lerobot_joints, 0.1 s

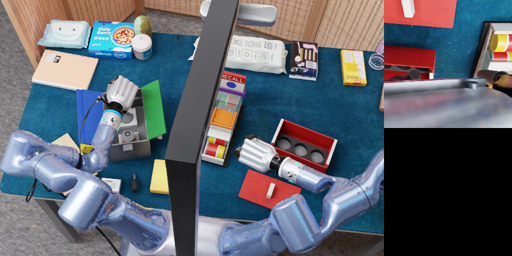R joints 40 -58 -1 -113 -109 52 -51, 318 -149 155, 42 -6 -91, 15 99 0, 77, tips -23 58 137, -29 153 136, -29 83 76, -47 87 73, -63 88 64. L joints -29 -79 -19 -107 52 67 85, 457 303 142, 25 14 -96, 92 -34 19, 46, tips 33 76 136, 38 141 134, 36 85 76, 53 87 71, 71 91 66. Camera -339 -48 1463, 48 7 -87, 15 -99 0
{"right_j1.pos": 40.4, "right_j2.pos": -58.0, "right_j3.pos": -1.4, "right_j4.pos": -113.2, "right_j5.pos": -109.4, "right_j6.pos": 52.5, "right_j7.pos": -50.6, "right_grip.pos": 78, "right_thumb_x.pos": -22.9, "right_thumb_y.pos": 58.2, "right_thumb_z.pos": 137.3, "right_index_x.pos": -29.1, "right_index_y.pos": 153.4, "right_index_z.pos": 136.2, "right_middle_x.pos": -29.3, "right_middle_y.pos": 83.4, "right_middle_z.pos": 76.4, "right_ring_x.pos": -47.2, "right_ring_y.pos": 86.7, "right_ring_z.pos": 73.1, "right_little_x.pos": -63.5, "right_little_y.pos": 88.0, "right_little_z.pos": 64.3, "left_j1.pos": -28.9, "left_j2.pos": -79.3, "left_j3.pos": -19.5, "left_j4.pos": -106.8, "left_j5.pos": 51.6, "left_j6.pos": 67.2, "left_j7.pos": 84.6, "left_grip.pos": 47, "left_thumb_x.pos": 32.9, "left_thumb_y.pos": 75.7, "left_thumb_z.pos": 135.7, "left_index_x.pos": 38.2, "left_index_y.pos": 141.0, "left_index_z.pos": 133.6, "left_middle_x.pos": 35.8, "left_middle_y.pos": 84.6, "left_middle_z.pos": 76.3, "left_ring_x.pos": 53.0, "left_ring_y.pos": 86.9, "left_ring_z.pos": 71.3, "left_little_x.pos": 70.5, "left_little_y.pos": 91.0, "left_little_z.pos": 65.7}

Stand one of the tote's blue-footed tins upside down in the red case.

{"right_j1.pos": 40.4, "right_j2.pos": -58.0, "right_j3.pos": -1.4, "right_j4.pos": -113.2, "right_j5.pos": -109.4, "right_j6.pos": 52.5, "right_j7.pos": -50.6, "right_grip.pos": 83, "right_thumb_x.pos": -22.9, "right_thumb_y.pos": 58.6, "right_thumb_z.pos": 137.3, "right_index_x.pos": -29.1, "right_index_y.pos": 153.3, "right_index_z.pos": 136.2, "right_middle_x.pos": -29.3, "right_middle_y.pos": 83.4, "right_middle_z.pos": 76.3, "right_ring_x.pos": -47.1, "right_ring_y.pos": 86.7, "right_ring_z.pos": 73.0, "right_little_x.pos": -63.5, "right_little_y.pos": 88.0, "right_little_z.pos": 64.3, "left_j1.pos": -30.2, "left_j2.pos": -73.8, "left_j3.pos": -21.6, "left_j4.pos": -114.1, "left_j5.pos": 47.8, "left_j6.pos": 68.0, "left_j7.pos": 86.6, "left_grip.pos": 20, "left_thumb_x.pos": 33.0, "left_thumb_y.pos": 75.7, "left_thumb_z.pos": 135.7, "left_index_x.pos": 38.2, "left_index_y.pos": 140.8, "left_index_z.pos": 133.6, "left_middle_x.pos": 35.8, "left_middle_y.pos": 84.6, "left_middle_z.pos": 76.3, "left_ring_x.pos": 53.0, "left_ring_y.pos": 86.9, "left_ring_z.pos": 71.3, "left_little_x.pos": 70.5, "left_little_y.pos": 91.0, "left_little_z.pos": 65.7}
